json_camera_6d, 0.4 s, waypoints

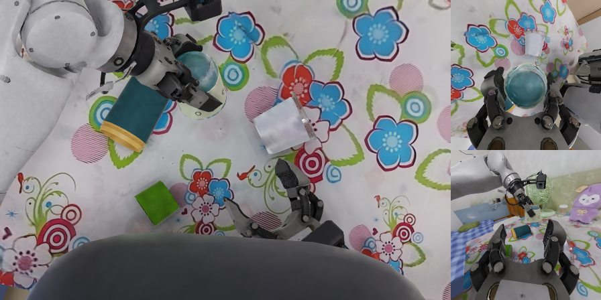R 37 39 849, -56 -83 -4, 80 -55 24, 80. L -33 -90 916, 63 23 74, 41 71 -57, 75. Camera 1025, 0 -21 -98
{"right": {"position": [0.037, 0.039, 0.849], "rotation": [0.217, -0.105, -0.970, 0.799, -0.552, 0.239], "gripper": 0.080}, "left": {"position": [-0.033, -0.090, 0.916], "rotation": [0.658, -0.663, -0.358, 0.409, 0.713, -0.569], "gripper": 0.075}}

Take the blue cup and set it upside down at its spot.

{"right": {"position": [0.017, 0.019, 0.841], "rotation": [0.237, -0.063, -0.970, 0.809, -0.540, 0.232], "gripper": 0.104}, "left": {"position": [-0.030, -0.079, 0.892], "rotation": [0.614, -0.727, -0.308, 0.394, 0.620, -0.678], "gripper": 0.034}}
